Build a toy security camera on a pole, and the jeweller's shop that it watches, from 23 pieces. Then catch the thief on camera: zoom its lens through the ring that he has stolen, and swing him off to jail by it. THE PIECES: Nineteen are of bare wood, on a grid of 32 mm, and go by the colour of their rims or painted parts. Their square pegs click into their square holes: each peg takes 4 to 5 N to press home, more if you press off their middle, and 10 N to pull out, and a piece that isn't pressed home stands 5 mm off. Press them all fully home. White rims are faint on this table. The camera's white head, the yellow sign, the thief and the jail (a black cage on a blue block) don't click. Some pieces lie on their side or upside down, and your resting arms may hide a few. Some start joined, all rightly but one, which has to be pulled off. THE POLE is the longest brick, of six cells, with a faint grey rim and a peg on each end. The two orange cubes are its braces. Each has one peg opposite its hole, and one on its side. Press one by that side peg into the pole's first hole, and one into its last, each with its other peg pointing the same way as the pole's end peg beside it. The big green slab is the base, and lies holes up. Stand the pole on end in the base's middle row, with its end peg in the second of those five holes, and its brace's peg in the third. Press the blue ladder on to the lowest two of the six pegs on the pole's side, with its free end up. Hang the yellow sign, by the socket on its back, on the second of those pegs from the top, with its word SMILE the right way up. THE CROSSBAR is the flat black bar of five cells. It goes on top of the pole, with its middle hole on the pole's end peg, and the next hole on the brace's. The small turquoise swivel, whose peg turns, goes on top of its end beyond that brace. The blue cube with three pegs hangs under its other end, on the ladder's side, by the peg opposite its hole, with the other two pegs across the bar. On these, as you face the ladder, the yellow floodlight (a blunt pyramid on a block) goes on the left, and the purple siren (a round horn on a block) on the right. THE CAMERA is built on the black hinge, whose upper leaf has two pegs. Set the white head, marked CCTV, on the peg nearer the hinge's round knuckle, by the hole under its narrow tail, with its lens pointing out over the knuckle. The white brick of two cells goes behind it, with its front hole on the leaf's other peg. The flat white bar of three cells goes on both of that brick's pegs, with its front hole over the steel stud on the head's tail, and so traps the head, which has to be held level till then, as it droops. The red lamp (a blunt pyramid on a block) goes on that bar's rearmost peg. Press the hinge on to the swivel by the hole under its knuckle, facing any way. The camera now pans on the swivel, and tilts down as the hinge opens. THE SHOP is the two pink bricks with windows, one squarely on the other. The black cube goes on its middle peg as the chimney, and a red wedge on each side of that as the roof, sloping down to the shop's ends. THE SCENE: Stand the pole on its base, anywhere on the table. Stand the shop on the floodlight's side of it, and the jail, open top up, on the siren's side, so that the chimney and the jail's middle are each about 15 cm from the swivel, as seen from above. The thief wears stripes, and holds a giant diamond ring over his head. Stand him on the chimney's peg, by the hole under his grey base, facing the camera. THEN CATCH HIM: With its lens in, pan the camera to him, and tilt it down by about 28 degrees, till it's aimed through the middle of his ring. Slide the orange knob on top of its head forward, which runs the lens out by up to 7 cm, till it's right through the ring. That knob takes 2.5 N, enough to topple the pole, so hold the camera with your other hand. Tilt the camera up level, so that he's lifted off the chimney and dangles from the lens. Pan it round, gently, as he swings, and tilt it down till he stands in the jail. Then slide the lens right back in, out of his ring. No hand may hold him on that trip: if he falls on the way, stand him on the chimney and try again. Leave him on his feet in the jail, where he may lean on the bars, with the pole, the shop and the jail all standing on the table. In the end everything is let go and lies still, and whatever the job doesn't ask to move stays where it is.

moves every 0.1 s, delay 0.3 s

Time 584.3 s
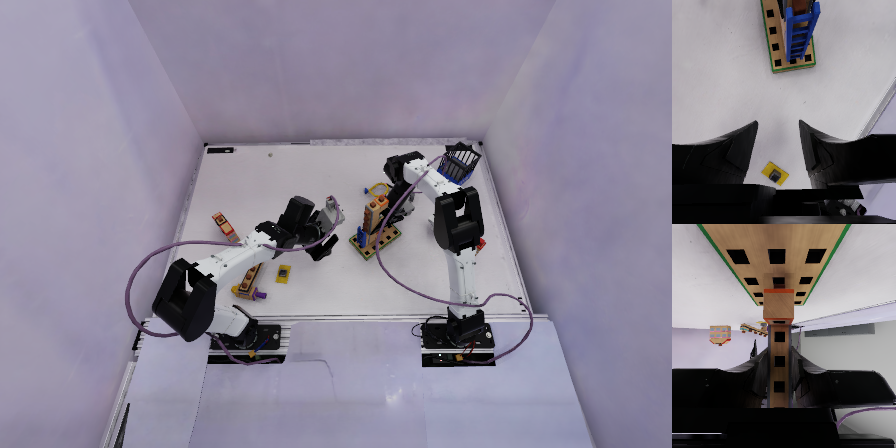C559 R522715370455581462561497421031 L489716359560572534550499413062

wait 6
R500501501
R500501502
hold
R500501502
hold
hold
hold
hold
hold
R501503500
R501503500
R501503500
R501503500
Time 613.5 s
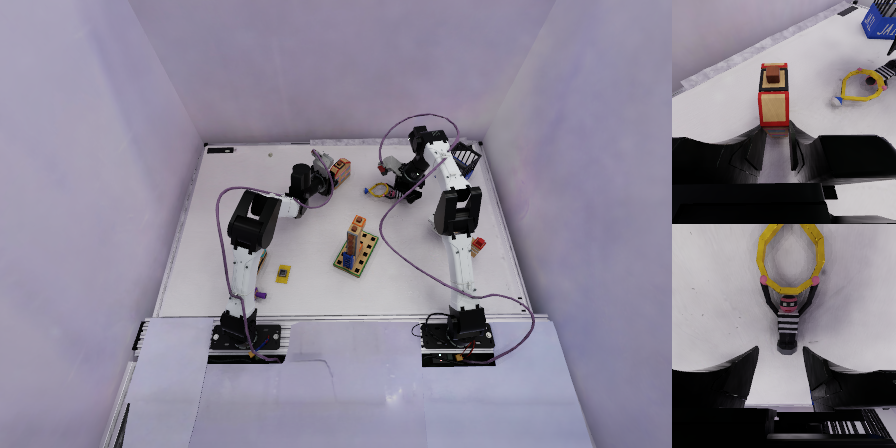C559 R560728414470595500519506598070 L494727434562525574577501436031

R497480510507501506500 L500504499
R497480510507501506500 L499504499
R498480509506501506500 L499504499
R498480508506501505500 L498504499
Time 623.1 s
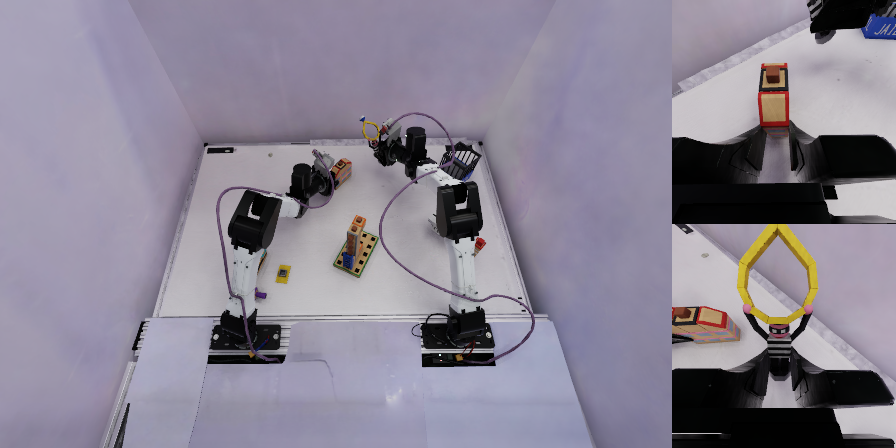C559 R532713456436527572573491568030 L495727433563525574576500435031

R473449493522495525490 L499503499
R475450488521494524490 L499503499
R477451484520494523490 L499503499
R474457479518496519490 L499503499
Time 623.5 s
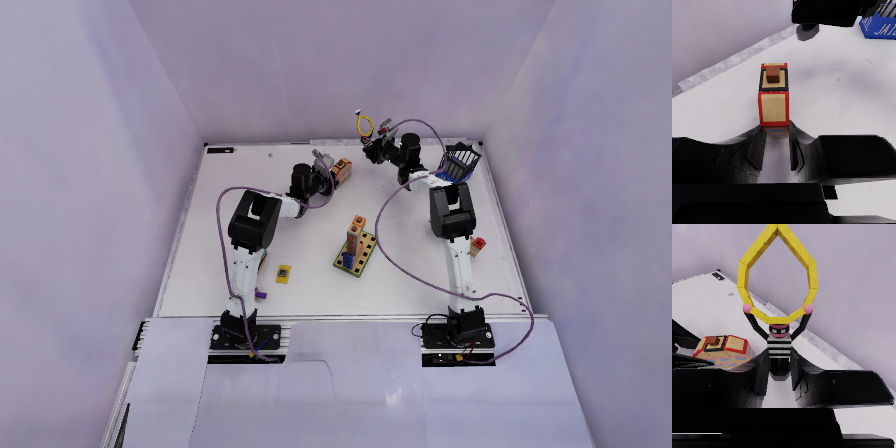C559 R523707456430507571571497570030 L495727433563525574576500435031

R472463476516498516490 L499503499
R479468482513500512490 L499503500
R481473485511502509490 L499503500
R488475492510505508490 L499503499
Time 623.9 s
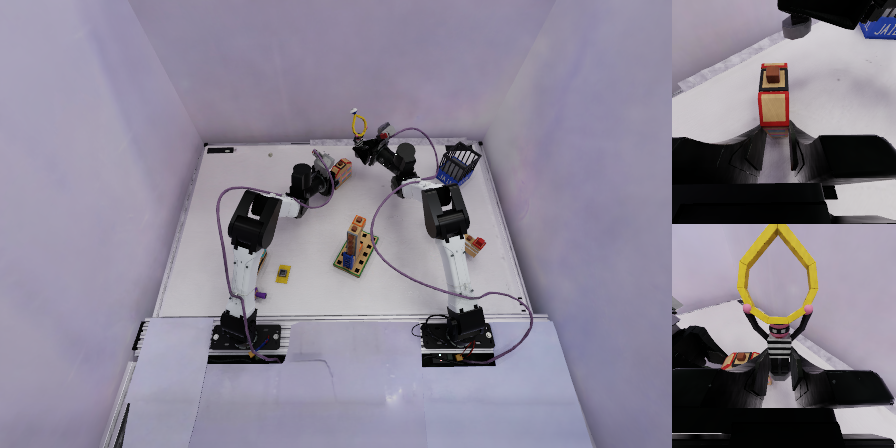C559 R512701450424484563564502577030 L495727433563525574576500435031

R493479495508507507490 L499503500
R495479498508508506490 L499503499
R495479499507508506490 L499502499
R493481498507507505490 L499503499
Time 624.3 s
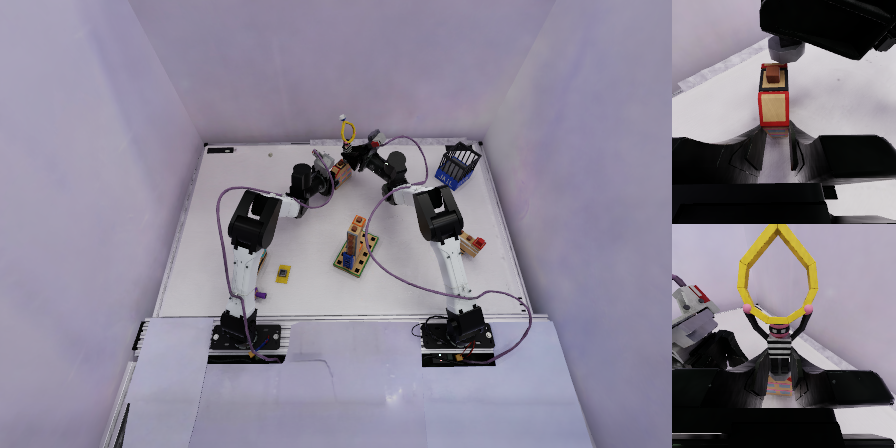C559 R503700443421479558559502581030 L495727433563525574576500435031

R491482497506506505490 L499502499
R492483497506505504490 L499503499
R497485500506506504490 L499503499
R502486503506507504490 L499503499
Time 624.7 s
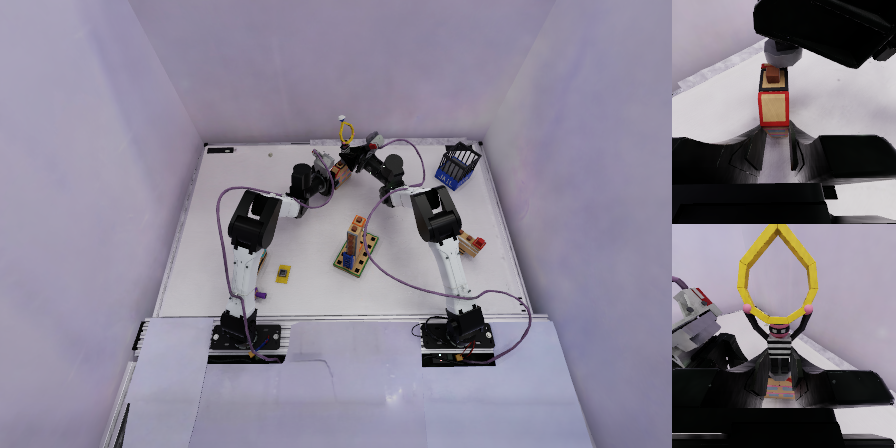C559 R500699442423477559560502580030 L495727433563525574576500435031

R504486505506508504490 L499503499
R504486505506508504490 L499502499
R504486505506508504490 L499503499
R505487505506508503490 L499503499
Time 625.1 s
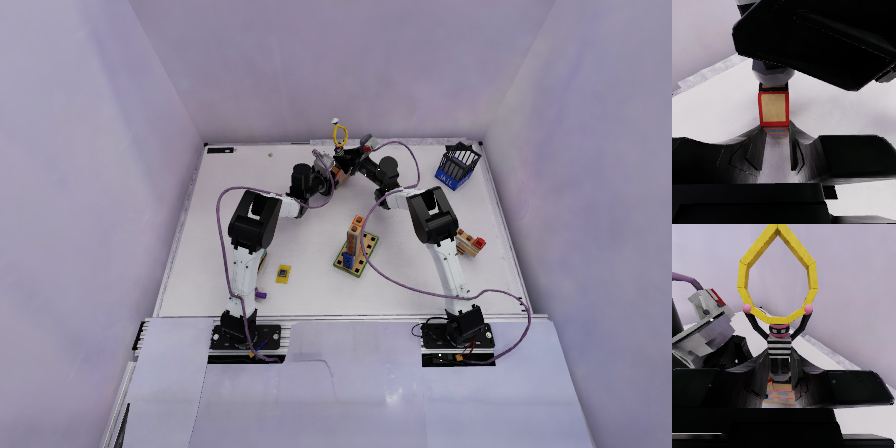C559 R496699440421476557559502581030 L495727433563525574576500435031

R506487505506507503490 L499503499
R508487506506508503490 L499503499
R509486507506508503490 L499503499
R509486507506508503490 L499503499
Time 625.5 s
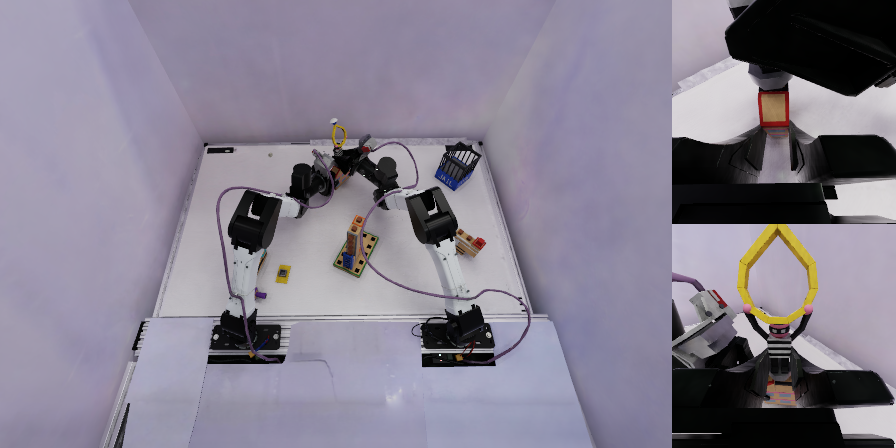C559 R495699440422476557559502581030 L495727433563525574576500435031

R509487507506508503490 L499503499
R509486507506508503490 L499503499
R509487507506508503490 L499503499
R509486507506508503490 L499503499
R509487507506508503490 L499503499
R509487507506508503490 L499502499
R509487507506508503490 L499503499
R509487507506508503490 L499503499
R509487507506508503490 L499502499
R509486507505507503490 L499502499
R507487506504506503490 L499503499
R505489504503504503490 L499503499
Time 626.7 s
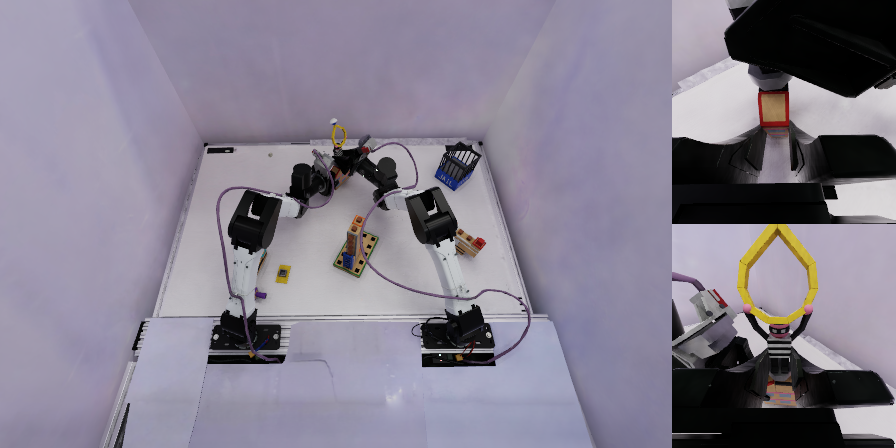C559 R495699440422476558560502580030 L495727433563525574576500435031

R504491503503503502490 L499502499
R503492502503502502490 L499503499
R502493501 L499503499
R502494501 L499503499
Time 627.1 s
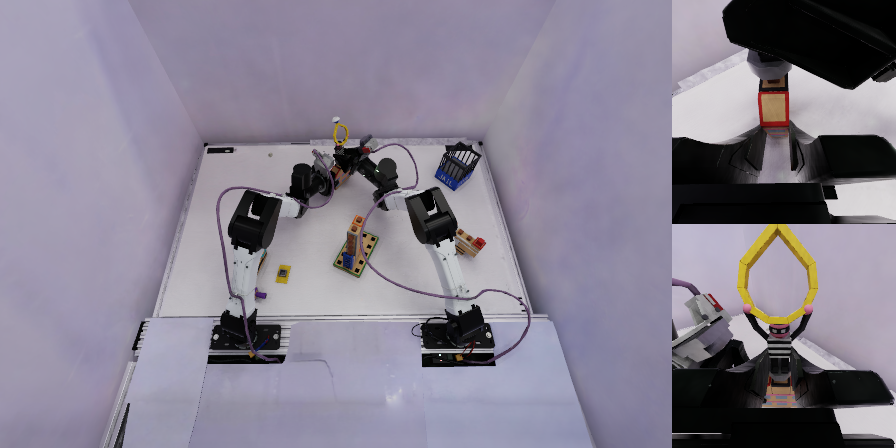C559 R496698441425473561563501578030 L495727433563525574576500435031

R502495502 L499502499
R502495501 L499503499
R502496502 L499503499
R502496502 L499503499
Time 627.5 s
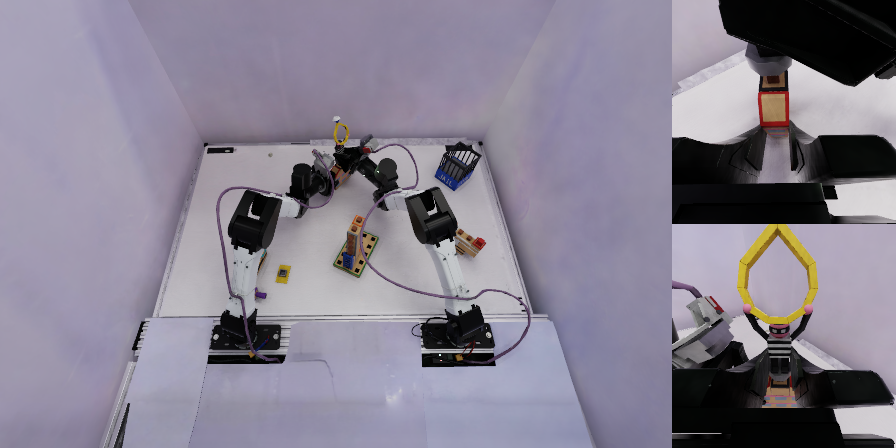C559 R497697441425472561563500578030 L495727433563525574576500435031

R501501501500501500490 L499502499
R500505500499501500490 L499503499
R500507500 L499502499
R500509501498500500490 L499503499
R500510502 L499503499
R501510502 L499503499
R501509502499501500490 L499503499
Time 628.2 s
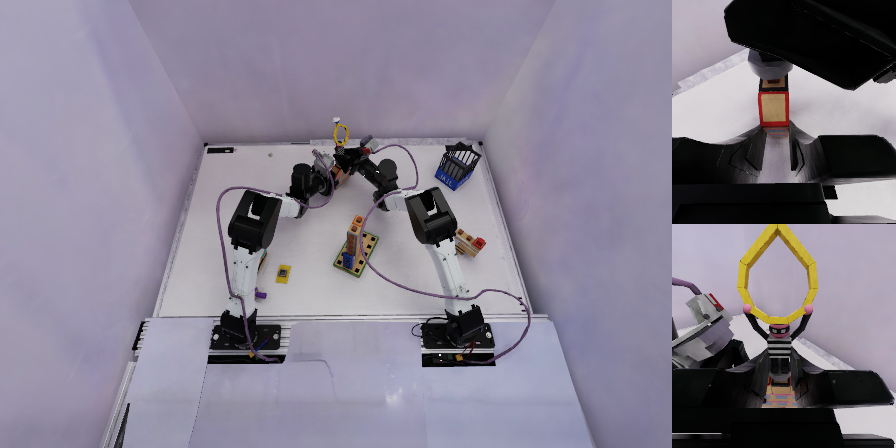C559 R496698440425473561563500578030 L495727433563525574576500435031

R501509502 L499503499
R501506502499500500490 L499503499
R501504501 L499503499
R501503501 L499503499
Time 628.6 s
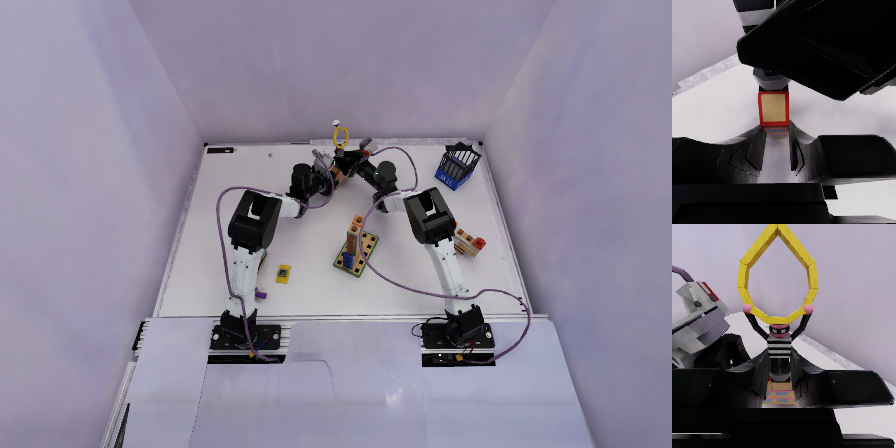C559 R496702441425474561563501578030 L495727433563525574576500435031

R501504501 L499503499
R500504501 L499503499
R501504501 L499503499
R500503501 L499503499
R501503502 L499503499
R501504502 L499502499
R501504502 L499503499
R501503502 L499503499
R501504501 L499502499
R500503502 L499503499
R501504502 L499503499
R501503502 L499503499
R500503502 L499503499
R500503501 L499503499
R501504502 L499503499
R501503502 L499503499
R501503502 L499502499
R501503502 L499503499
R500503501 L499503499
R500503501 L499503499
R500503501 L499503499
R501503502 L499503499
R500504501 L499503499
R501503502499500500533 L499503499
R501503502499500500533 L499503499
R500503502498500500531 L499503499
L499503499
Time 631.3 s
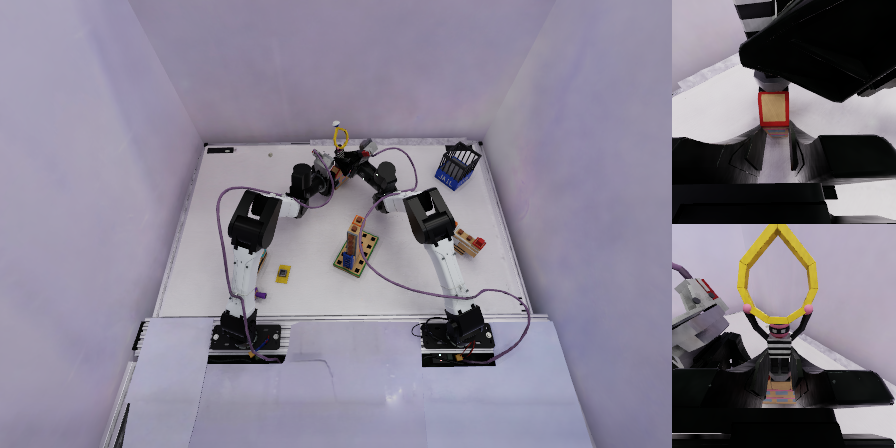C559 R496702441425474561563501578030 L495727433562525574576500435031

L499502499
R501499501 L499503499
R501499501 L499503499
R503498498500500500500 L499502499
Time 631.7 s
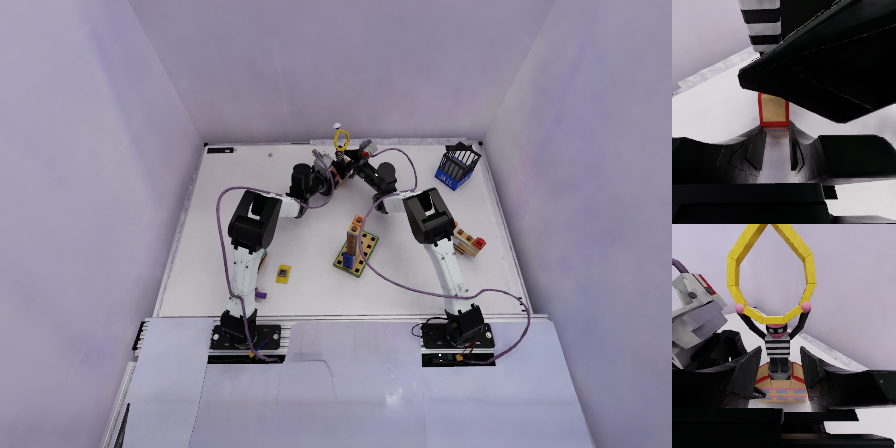C559 R496703441425474561563501577061 L495727433562525574576500435031

R506496496 L499503499
R509495492500499499500 L499503499
R512489489 L499503499
R514482488502498499500 L499503499
R514477487502498499500 L499502499
R517479484499497497500 L499502499
R519481482496497496500 L499503499
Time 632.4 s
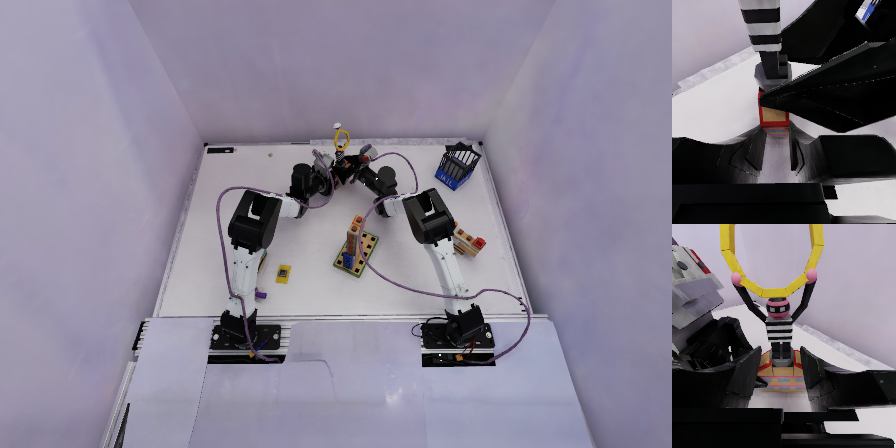C559 R498709439425478563564503577061 L495727433563525574576500435031

R526477477493497493500 L499503499
R531473474491497490500 L499502499
R535465480491501489485 L499503499
R538458487492504488485 L499503499
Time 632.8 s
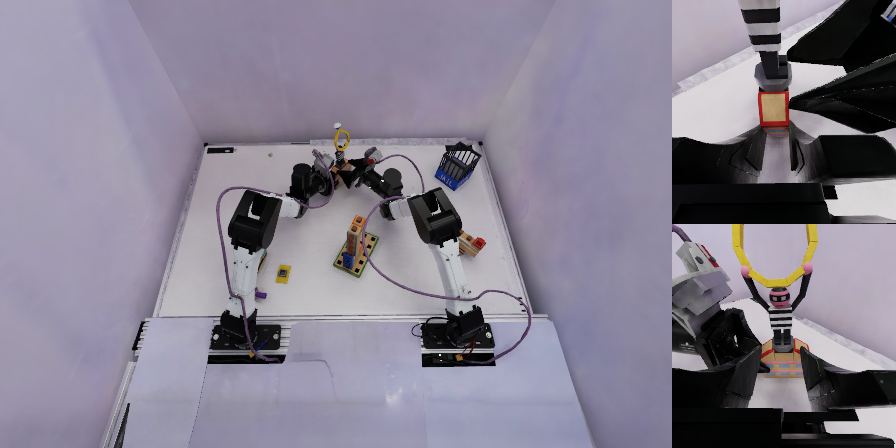C559 R503710434424484563563504577061 L495727433563525574576500435031

R540464499490510490488 L499503499
R542478506487514491500 L499503499
R545493516484519494500 L499502499
R548501524483523496500 L499502499
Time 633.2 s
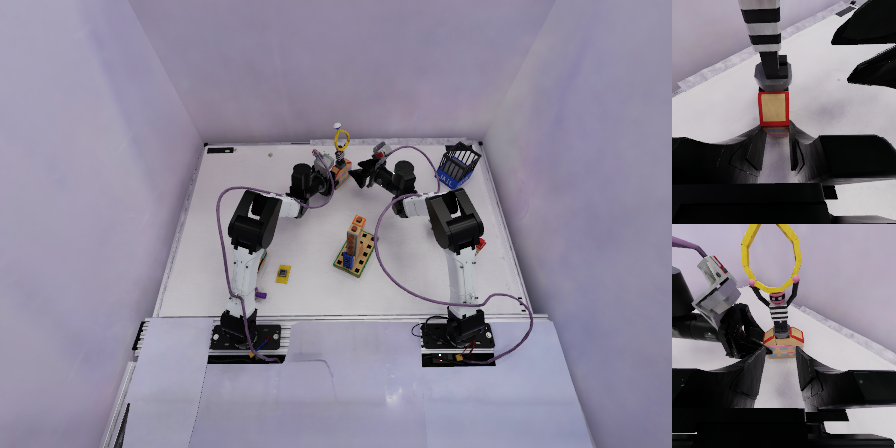C559 R511705429424497565565506576047 L495727433563525574576500435031

R538497522488519498500 L499503499
R539485524491520500500 L499502499
R541479525492522501500 L499502499
R534477520494518502500 L499502499
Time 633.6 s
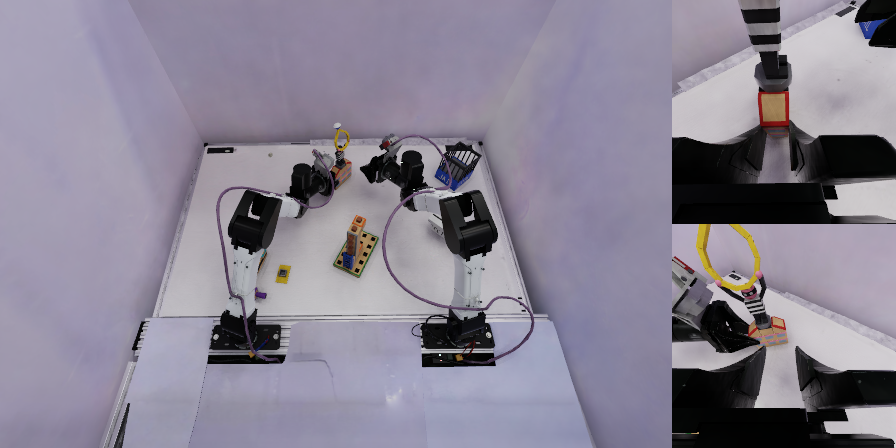C559 R521704431433512573574511566047 L495727433563525574576500435031

R540476521494520502500 L499503499
R544478520493522502500 L499503499
R536477516495518503500 L499502500
R541475516495520503500 L499502499
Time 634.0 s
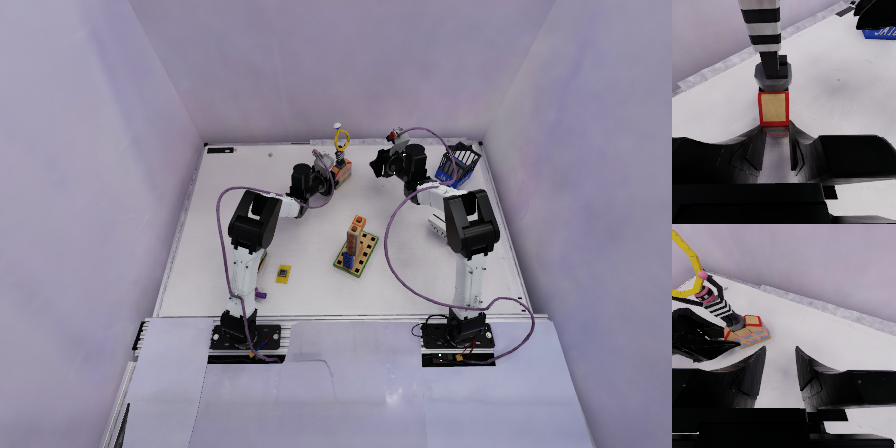C559 R532706438449524583586515548047 L495727433563525574576500435031

R546478514494522502500 L499502499
R538477511496519502500 L499503499
R543475511496521502500 L499503499
R547476509495523502500 L499503499
